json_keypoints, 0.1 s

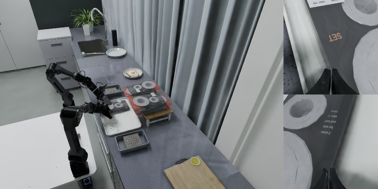R 275 11 47, 66 36 -66, 32 -93 -19, 0. L 278 160 35, 52 -44 -74, -32 -90 31, 0. Camera 84 -1063 977, 31 75 -59, 92 -38 0
{"right": {"points": [196.4, -32.5, 127.0, 271.8, 20.1, 49.3, 278.2, 1.6, 45.5]}, "left": {"points": [215.9, 212.4, 123.4, 274.8, 150.9, 38.3, 281.2, 168.8, 32.1]}}

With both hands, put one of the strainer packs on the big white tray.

{"right": {"points": [210.4, -46.1, 106.3, 290.5, -4.8, 26.4, 295.8, -23.9, 24.2]}, "left": {"points": [221.8, 225.8, 104.8, 276.8, 168.8, 14.1, 282.3, 187.1, 8.2]}}
